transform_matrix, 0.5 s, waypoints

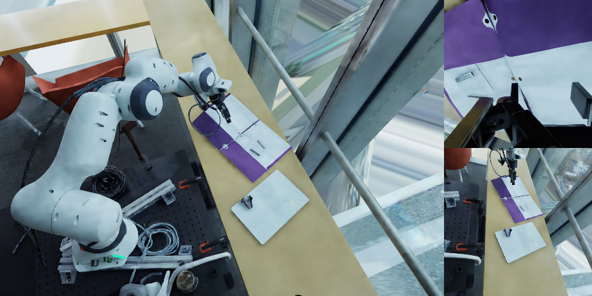R 570 435 85, 23 -37 -90, -2 92 -38, 60. Camera 290 -291 1107, 17 48 -86, 94 -33 0
matrix: -0.972 -0.023 0.234 0.570 -0.110 0.924 -0.367 0.435 -0.207 -0.382 -0.900 0.085; gripper: 0.060

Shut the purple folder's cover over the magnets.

matrix: -0.549 -0.708 0.444 0.538 -0.836 0.476 -0.273 0.567 -0.018 -0.521 -0.853 0.083
